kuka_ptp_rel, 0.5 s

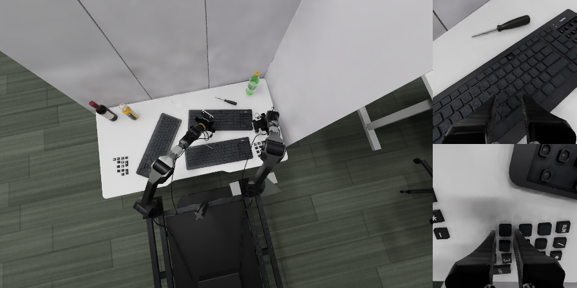R joints -24 120 -76 -4 51 -114, 348 -471 25, -2 -1 -100, 100 4 -2, 20. L joints -47 137 -111 4 25 0, 442 -137 72, 46 -46 -76, -72 -69 -2, 31. Camera 49 -102 1230, 20 -4 -98, -19 -98 0

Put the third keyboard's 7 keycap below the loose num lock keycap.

R: PTP_REL {A1 0.27, A2 -0.21, A3 0.22, A4 -0.05, A5 -0.15, A6 0.58}
R: GRIP(21.0)
L: PTP_REL {A1 1.08, A2 -7.40, A3 10.76, A4 0.98, A5 1.35, A6 0.66}
